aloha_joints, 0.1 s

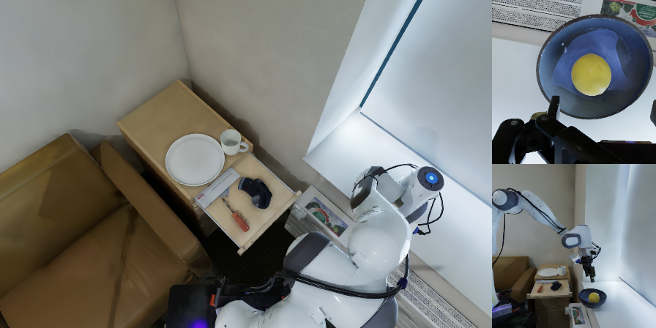R joints -47 19 0 -115 3 144 -14, 443 -471 219, 14 -10 -98, 60 80 0, 89. Camera 66 46 1290, 44 -1 -90, 1 -100 2
[-0.820, 0.336, -0.006, -2.002, 0.055, 2.508, -0.249, 1.00]

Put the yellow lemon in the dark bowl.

[-0.817, 0.335, -0.008, -2.003, 0.052, 2.509, -0.243, 1.00]
